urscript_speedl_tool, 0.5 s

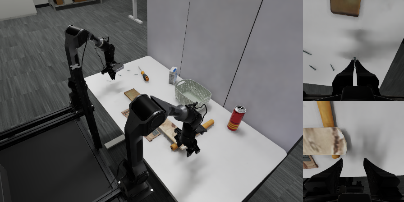R 158 767 523, -1 100 0, 57 1 -82, 56. L -257 777 1102, 1 100 0, -73 1 -69, 5. Camera 840, 0 67 74, 100 -1 0

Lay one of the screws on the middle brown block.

speedl(in_tool([0.000, 0.000, 0.000, 0.00, 0.00, 0.00]), a=5) # right
rq_move(113) # right
speedl(in_tool([0.002, 0.000, -0.002, 0.00, 0.00, 0.00]), a=5) # left
rq_move(255) # left
